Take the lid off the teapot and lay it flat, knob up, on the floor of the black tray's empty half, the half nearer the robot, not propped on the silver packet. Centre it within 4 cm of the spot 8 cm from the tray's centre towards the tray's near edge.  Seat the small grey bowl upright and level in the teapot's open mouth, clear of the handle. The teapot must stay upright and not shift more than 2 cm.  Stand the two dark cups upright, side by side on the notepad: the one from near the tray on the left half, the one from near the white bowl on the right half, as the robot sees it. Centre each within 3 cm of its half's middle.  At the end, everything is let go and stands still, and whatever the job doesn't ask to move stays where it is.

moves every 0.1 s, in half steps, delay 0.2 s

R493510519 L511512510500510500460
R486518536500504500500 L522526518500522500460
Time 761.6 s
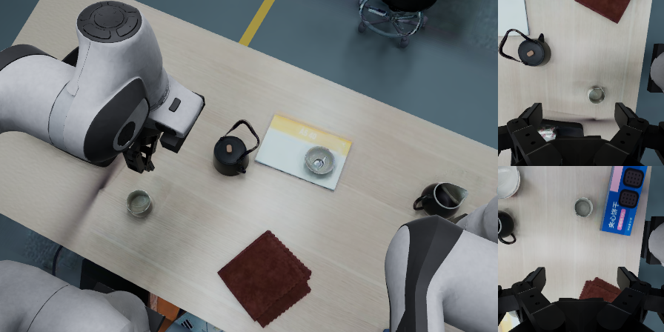C568 R574683271500600495457495410085e523594171 L459682328498600499457498410085e410595224

R469538575502508499500 L538546533500534500460
R461548599502510499500 L545554543499542498464
R454556613503510501500 L549556545499544498474
R455554615501510502500 L546556545499544498483
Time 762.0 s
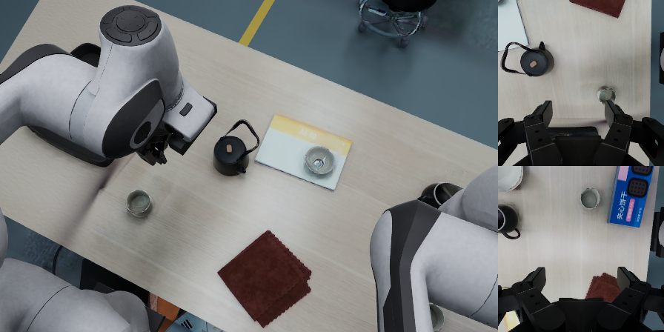C568 R568689284500600496453497412085e527591181 L466689334498600500437498423053e413592233

R459552613502510499500 L548554544500544500493
R455552615502512499500 L548554544499544498500
R456554612502512499500 L548554544499544498500
R459554613502510499500 L548556544501542497500
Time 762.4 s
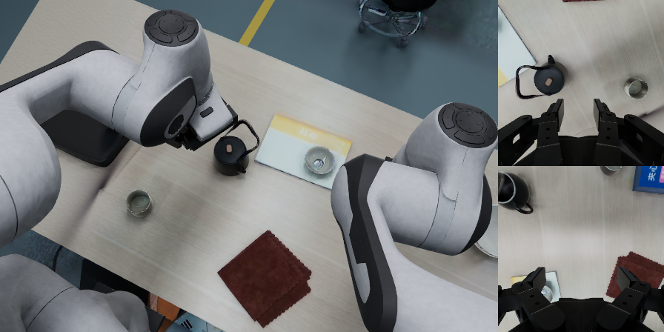C568 R558701308500600497446498416085e535588204 L476701342498600500414498448036e421588250

R459554613502510499500 L543558539501542497500
R455554615502510499500 L541560534499542498500
R459560609502510499500 L527560525499534498500
R463564602502510499500 L518558520499526498500
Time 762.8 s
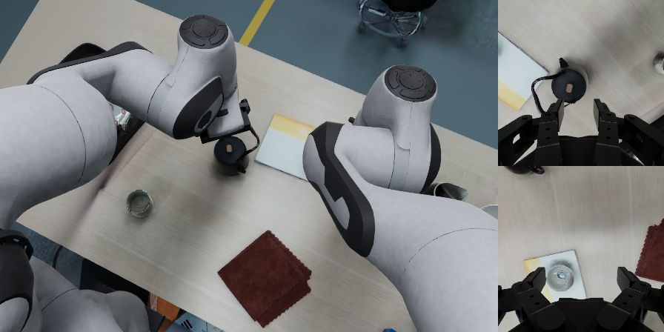C568 R549713331499600499440499420085e542593227 L484714350499600500402500478036e431588264

R474580575502508499500 L509552509500514500500
R482592555502506499500 L507546505
R493578528 L505522502
R498558514 L503504501
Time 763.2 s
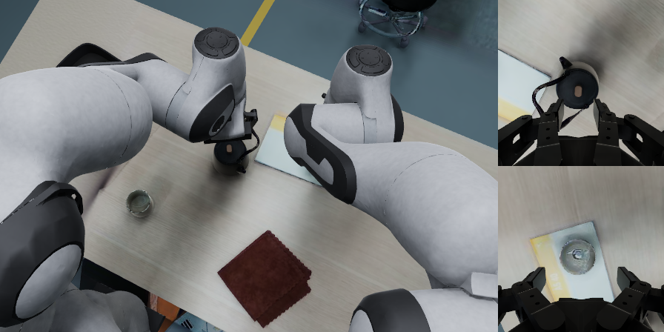C568 R543729347499600500436500423085e546602245 L487725353500600500401500490036e437590273

R502520504 L500496500
R501504502
hold
hold
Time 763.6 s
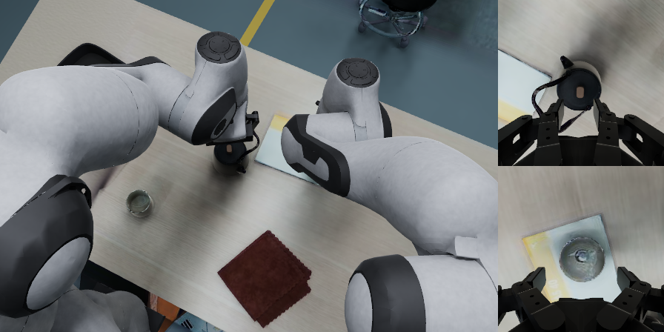C568 R542736349499600500435500424085e547607252 L487725353500600500401500490036e438591274

hold
hold
R500514500 L499514498500502500500
R497528499 L499526498
R496550500 L499544498500506500500
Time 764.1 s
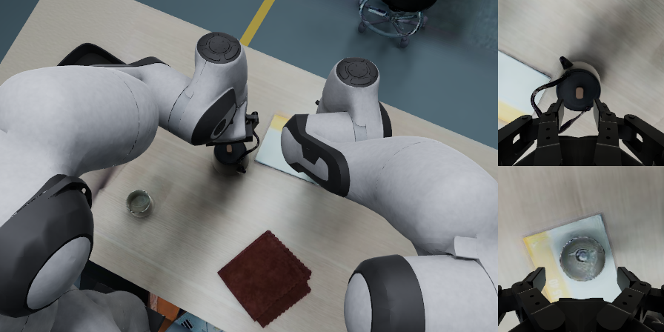C568 R542737348500600500435500424085e547607253 L487726353499600500400499490036e439591275

R496558502 L500552500499508498500
R499546503 L502544499
R502530504 L503530501
R502516504 L503514501
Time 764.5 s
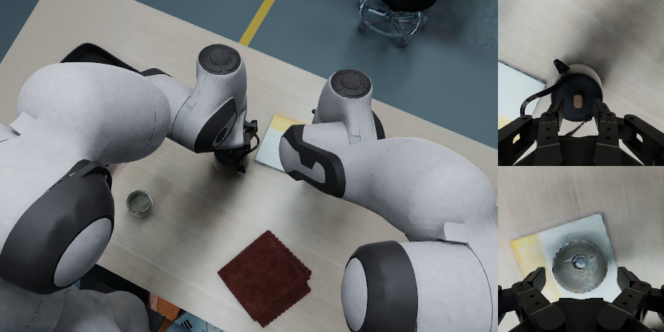C568 R542747348500600500435500424085e548611256 L486736352500600499400500494036e442593279

R499518503 L502512499
R499514503500500500460 L500510500502500499464
R500508504500500500460 L503506501502500499464
R502500504500500500460 L502502499500500500467
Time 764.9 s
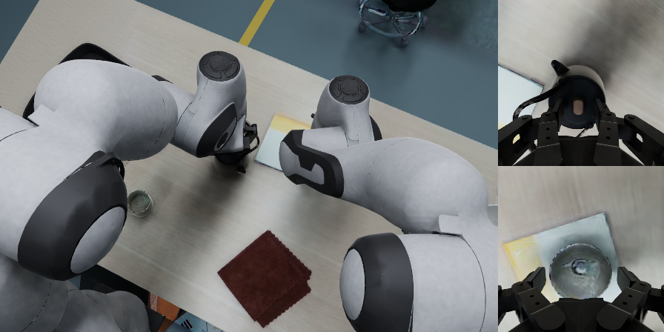C568 R542750348500600500435500424082e548613258 L487739352500600500400500494033e444594282

R501500502500500500460 L502500499500500500477
R500502500500500500460 L500500500500500500486
R500502500500500500460 L500500500500500500488
R500502500500500500460 L500500500500500500488
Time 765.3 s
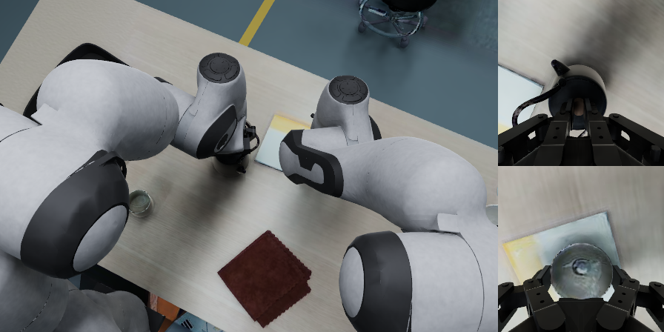C568 R542750348500600500435500424069e548613258 L487739352500600500400500494012e444595282

R498484501 L500480500500500500488
R498466501 L500460500
R494432501500504500490 L492428502
R488414497498506501490 L483414502
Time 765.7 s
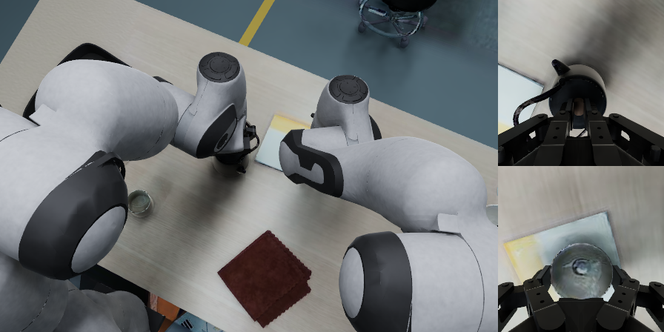C568 R542747349500600501435501424069e547611256 L487735352500600500400500494012e442593279

R468416498498508501490 L437440512
R449428500498510501490 L399470522
R427448504501510502490 L371502531500494500490
R418458504501512502490 L377504530500490500490
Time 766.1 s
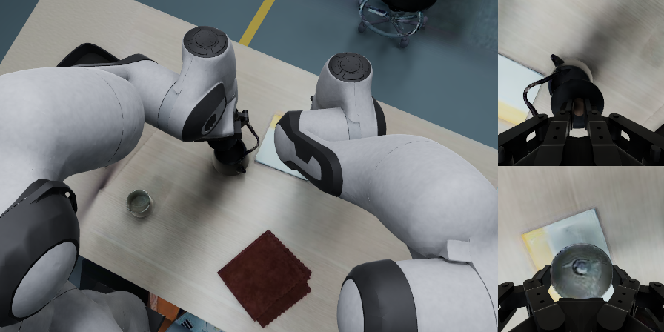C568 R536730349500600500431500428069e544605250 L476723355500600500400500493012e434590272

R413466504498512501490 L385502529500490500490
R412470507498510501490 L381502529501490502490
R409478510498510501490 L374502529501490502490
R409488508500512500490 L377504530502490499490
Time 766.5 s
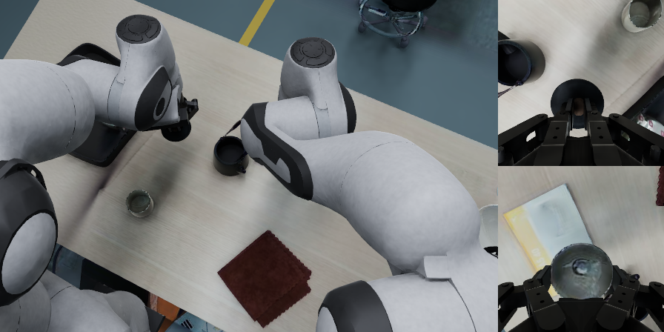C568 R518723350500600500425500434069e538603248 L449724362500600499401500485012e429589272

R407498509500512500490 L380506531502490499490
R408500511500510500490 L381506533500490500490
R417510511498508501490 L382504532498490501490
R422520513 L383504534500490500490
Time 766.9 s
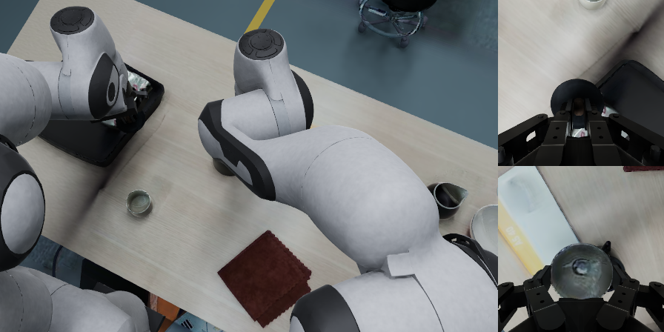C568 R498721352500600501420500440069e532605251 L423725368500600500403500476012e425590276

R453534509 L382506532500490500490
R480540505 L382510532499490498490
R502524504 L405534528499492498490
R502506504 L429558523
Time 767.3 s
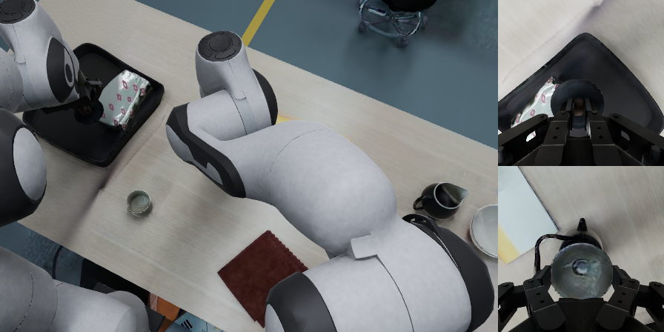C568 R487727353500600499419500441069e528609255 L397726374500600500405500468012e423593285

R497494499 L470568512
L491556509
L503520505
hold
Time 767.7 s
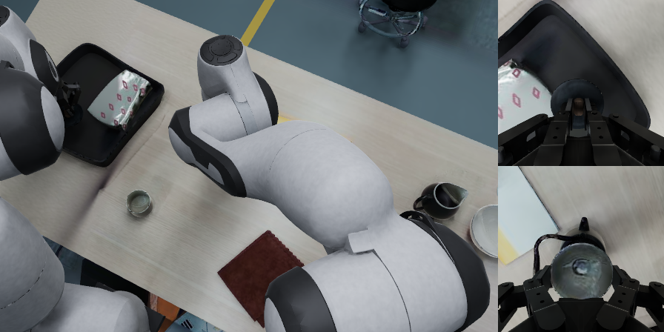C568 R487728353500600500419500441069e528610256 L387738377500600499406500467012e423598295

L498494501
hold
hold
hold
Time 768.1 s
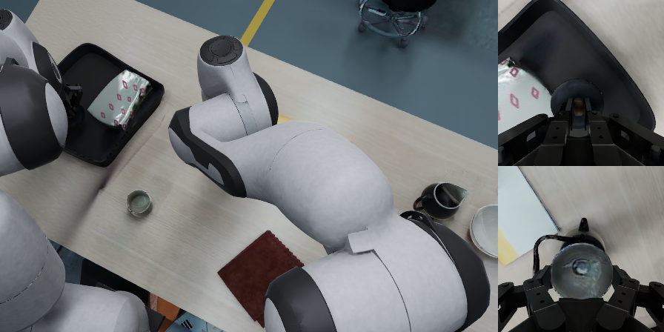C568 R487728353500600500419500441069e528611256 L387739377500600500406500467012e423600298

hold
R500518500 L497518490
R498536501 L491536482
R499554503 L490554485
R499558503 L496556495
R499538503 L502540504
R499522503 L500528504
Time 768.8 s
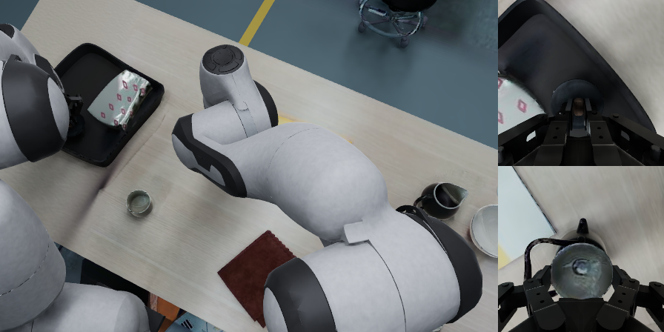C568 R487737353499600499419499441069e528613259 L386748374500600499406500467012e422602301

R500514504 L497512504
R500518504 L499504503
R500516504
R500506504 Le491500500
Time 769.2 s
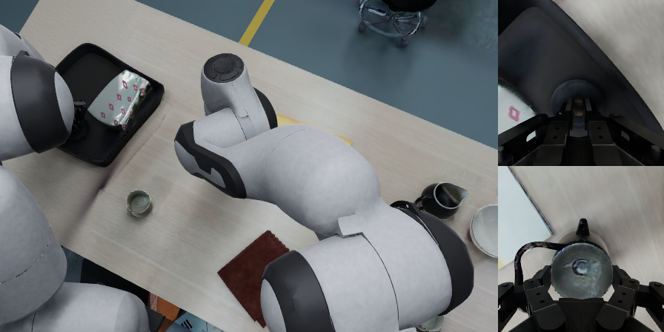C568 R487741353499600499419499441069e527615260 L386751374500600500406500467012e422604304

R501504502 Le491500500
R501504502
R501504502
R501504502
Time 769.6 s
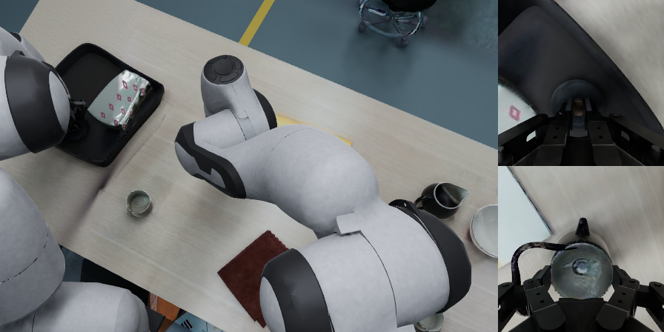C568 R487741353499600500419499441069e527616261 L386751374500600500406500467012e421604304

R501504502
R501504502
R501504502499500498514 L500502500500500500522
R501504502500500500507 L500502500500500500522
R500502500500500500507 L500500500500500500521
